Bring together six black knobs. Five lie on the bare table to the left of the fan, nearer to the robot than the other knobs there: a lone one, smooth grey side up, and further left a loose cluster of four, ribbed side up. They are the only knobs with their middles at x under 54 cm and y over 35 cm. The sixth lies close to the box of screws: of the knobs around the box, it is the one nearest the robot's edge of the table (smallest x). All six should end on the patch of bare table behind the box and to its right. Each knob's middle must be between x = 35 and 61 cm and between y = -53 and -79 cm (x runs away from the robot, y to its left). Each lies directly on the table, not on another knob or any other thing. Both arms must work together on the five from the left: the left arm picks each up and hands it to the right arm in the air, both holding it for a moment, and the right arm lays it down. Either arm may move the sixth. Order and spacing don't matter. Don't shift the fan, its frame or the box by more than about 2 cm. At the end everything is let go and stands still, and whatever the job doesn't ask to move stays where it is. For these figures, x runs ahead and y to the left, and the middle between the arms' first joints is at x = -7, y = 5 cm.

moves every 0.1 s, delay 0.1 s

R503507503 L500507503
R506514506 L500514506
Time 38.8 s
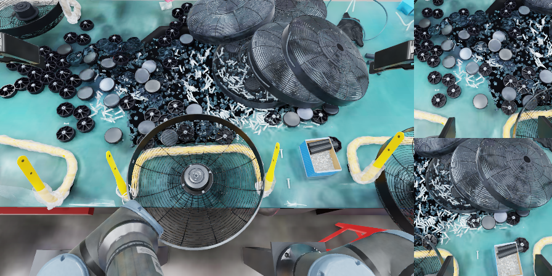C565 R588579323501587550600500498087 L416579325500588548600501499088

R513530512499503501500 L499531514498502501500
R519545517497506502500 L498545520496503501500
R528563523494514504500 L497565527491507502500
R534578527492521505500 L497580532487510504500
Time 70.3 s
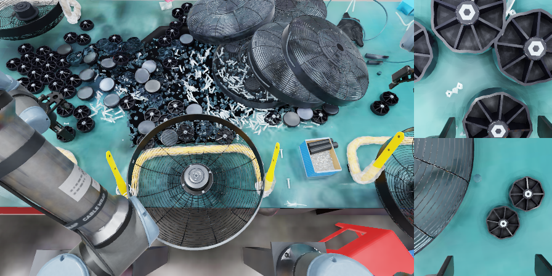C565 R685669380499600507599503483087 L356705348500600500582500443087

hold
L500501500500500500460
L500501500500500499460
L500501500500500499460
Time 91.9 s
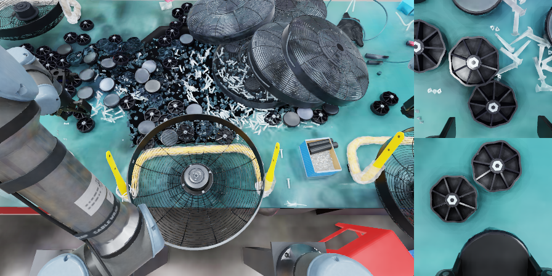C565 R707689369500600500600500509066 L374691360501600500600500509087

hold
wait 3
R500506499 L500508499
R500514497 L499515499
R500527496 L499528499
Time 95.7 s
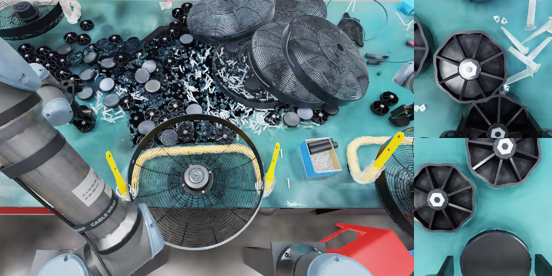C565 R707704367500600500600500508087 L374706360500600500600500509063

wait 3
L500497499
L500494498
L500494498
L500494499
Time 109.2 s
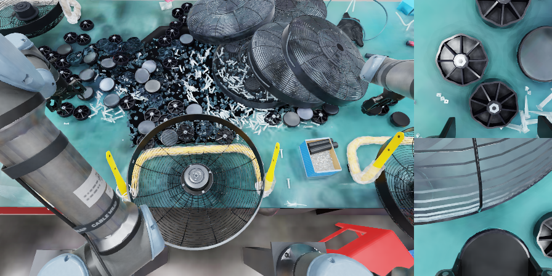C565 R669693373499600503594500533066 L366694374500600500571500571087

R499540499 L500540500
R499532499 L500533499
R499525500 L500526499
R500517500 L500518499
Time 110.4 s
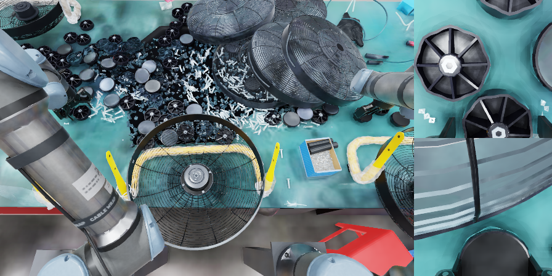C565 R669705372498600504595500532066 L366706374500600500571500571087

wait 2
R499501500500500500521 L500500500500500499460
R499500500500500500521 L500501500500500499460
R499500500500500500521 L500501500500500499460
R500500500500500500521
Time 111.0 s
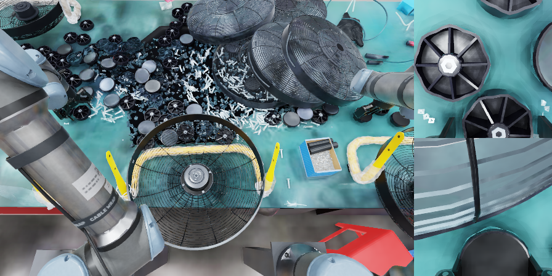C565 R669705372498600504595500532072 L367706374500600500571500571079

R500500500500500500515 L500500500500500500460
L500500500500500500460
L500500500500500501460
L500500500500500501460
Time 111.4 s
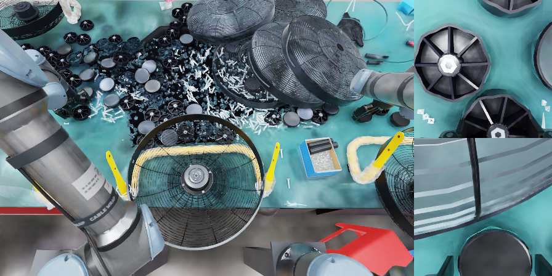C565 R669705372498600504595500532087 L367706374501600500571500571064

R500492500 L500493500
R500484500 L500485500
R499467500 L501475500
R499450501 L501465501
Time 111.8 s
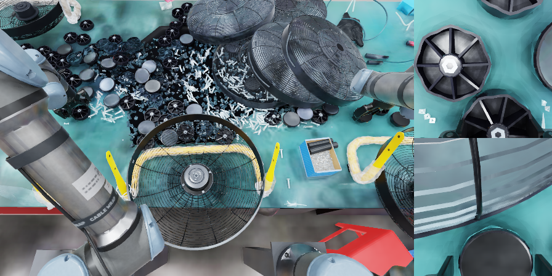C565 R669703372498600503595501532087 L366705374500600500571500571064

R496430501501501500500 L503453501500501499490
R494415501502502500500 L505443502499502498490
R486405500505506501500 L513428503498508495490
R479399499508511503500 L520417505497514491490
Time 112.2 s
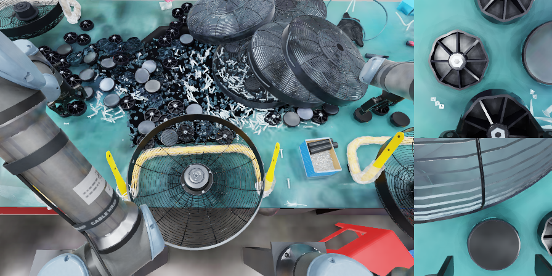C565 R668687372498600504595501531087 L367694374501600499572500570064

R468399497513519506500 L532411507495524485490
R459402494517525509500 L542409508494533479490
R448407493520531514500 L552414509493540473490
R441412492523535518500 L558420509494545468490
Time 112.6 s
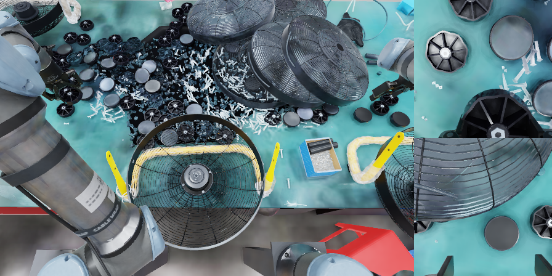C565 R660663371495599515599503515087 L375673376514599493584492553064

R432419491523537523500 L564428510495546464490
R425424490523537527500 L567435511497546462490
R418430488521536532500 L572442511498545459490
R414434487519534536500 L575446512500544458490
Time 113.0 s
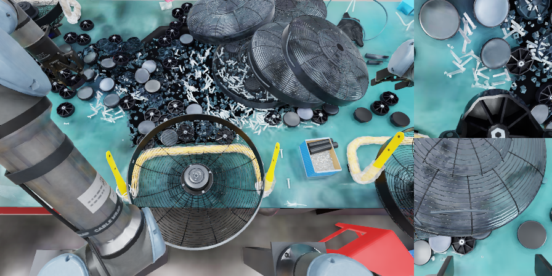C565 R644644369484592537596522486087 L390657379537591479592467519064

R409439487516531540500 L580449513502541456490
R406443487514528543500 L583451513504539454490
R403448488511524545500 L587453513505536452490
R401451488508521547500 L591454513507533450490
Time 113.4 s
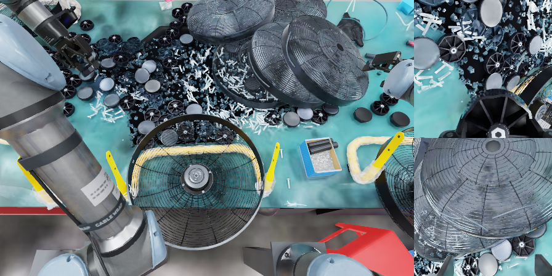C565 R623630366468577555577555468087 L409645382558573464575435488064

R399454489504516548500 L596455512508529448490
R398457490501513550500 L600456511509525447490
R397461491497508550500 L605457509511520446490
R396464493494505550500 L608458507511516446490
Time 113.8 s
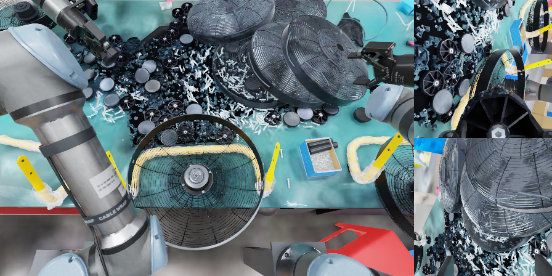C565 R598620364449558563544581461087 L432634385574547452535412468064

R395468495490500550500 L611460504512510447490
R394472498487497549500 L613462502513505449490
R393476501483493547500 L614464498513500452490
R393480503481490545500 L614466495514496455490
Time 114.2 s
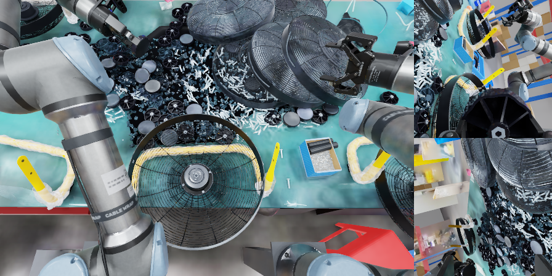C565 R573612363429537560507588454087 L459624386584517448492410457064

R393485507480488540500 L614469490513492461490
R394488511481487535500 L614471486512489466490
R401493515484488527500 L609475481510489474490
R407497517486489520500 L604476477509490481490
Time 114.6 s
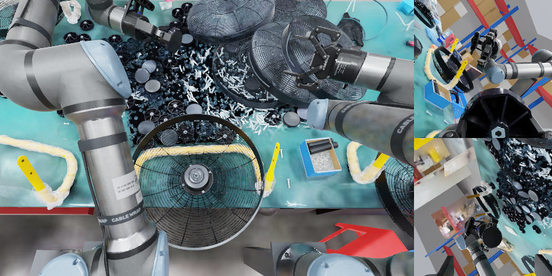C565 R548609366415520548485578440087 L486617385589494454467422447064

R420500518490492514500 L591480476506492487490
R431502518493494509500 L580484475505494492490
R446503517496496505500 L563487478503496495490
R458503515498498503500 L549490481502498498490
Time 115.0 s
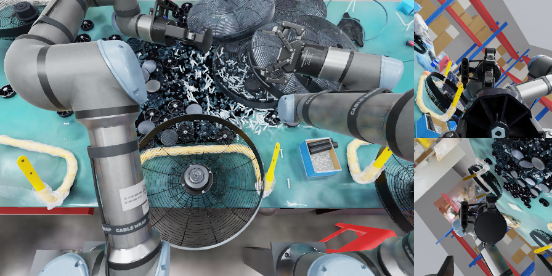C565 R529609370410514540481571432087 L508613379590487459463429440064

R472502510 L533493487
R483501506 L520495491
R491500503 L511496495
R495500502 L505497497
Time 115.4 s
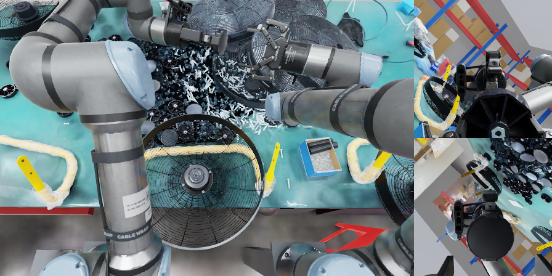C565 R523609372409513540480570431087 L515612376591487460463429440064

R497500501 L503498498
L501498499
hold
hold
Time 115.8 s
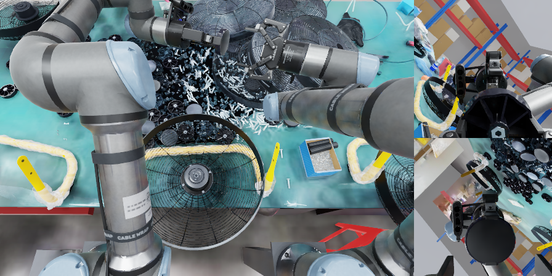C565 R522609372409513540480570431087 L516611376591487460463430439064

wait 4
R496501504
R490502508
R480504513
R470505517
R468505517
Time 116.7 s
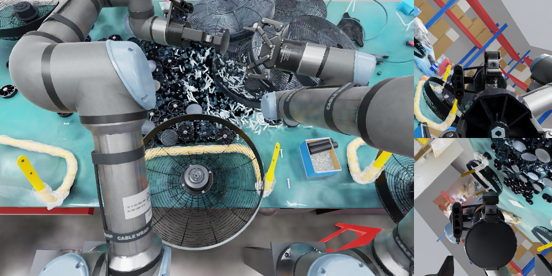C565 R519610374409513540480570432087 L516611376591487460463430439064

R469505515
R475504512
R480503509
R486502506
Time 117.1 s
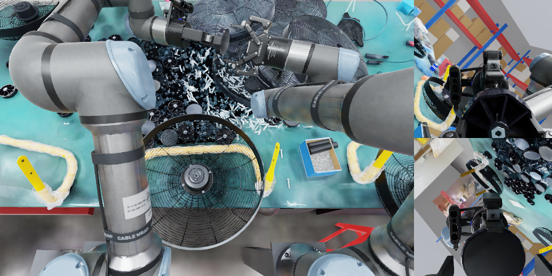C565 R512611377409513540480570432087 L516611376591487460463430439064

R491501504
R495501502
R497500501
hold
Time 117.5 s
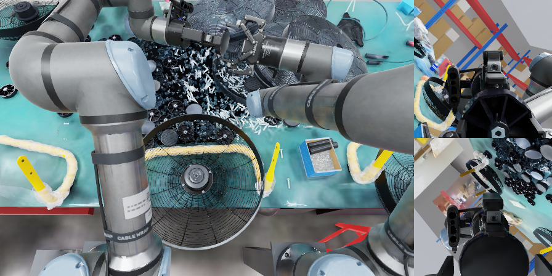C565 R510611378409513540480570432087 L516611376591487460463430439064

hold
hold
hold
R501500500500500500460
